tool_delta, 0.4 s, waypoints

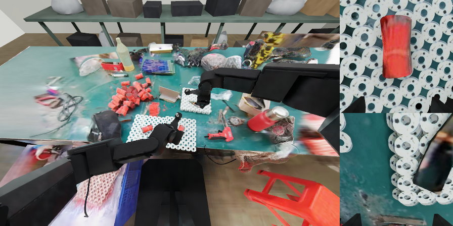R 203 479 353, 17 98 -4, 23 0 97, 57. L 30 508 162, 32 91 27, 84 -14 -52, 54. Base. Camera 598, 0 86 50, 100 0 0

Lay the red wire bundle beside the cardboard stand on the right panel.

R500500500500500500501 L488485473500501501501 B500500500
